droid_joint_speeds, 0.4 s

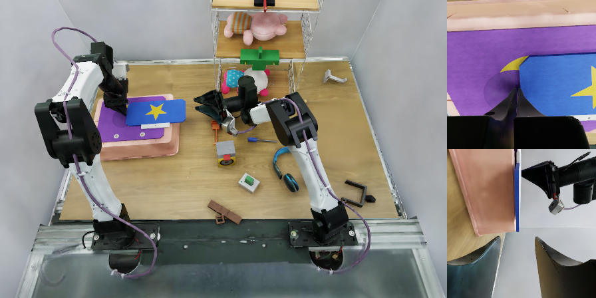R joints 25 147 92 51 -80 -94, 447 84 96, -26 96 -1, 0 1 100, 44. L joints 5 116 100 -58 1 4, 421 346 108, 28 1 -96, 3 -100 0, 0. Camera -167 -19 861, 49 2 -87, -1 -100 -2

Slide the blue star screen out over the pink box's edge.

[0.00, 0.08, 0.17, -0.13, -0.04, -0.06, 0.47, 0.04, 0.02, 0.19, -0.16, 0.02, 0.02, 1.00]
